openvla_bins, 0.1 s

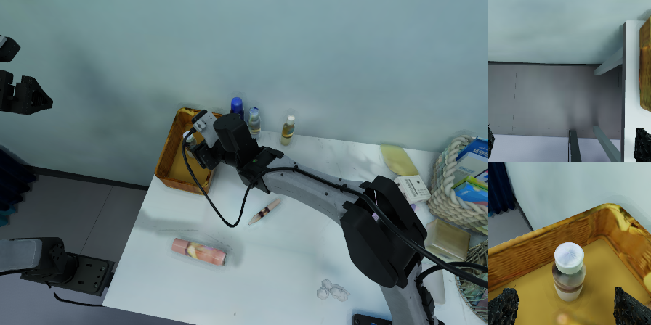R -120 -58 698, -67 -27 69, 64 -67 37, 65. L -439 -125 518, 8 1 100, 99 13 -9, 94. Camera 710, 0 -50 -87

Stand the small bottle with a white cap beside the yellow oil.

122 126 134 128 128 128 176 128 128 128 128 128 128 255
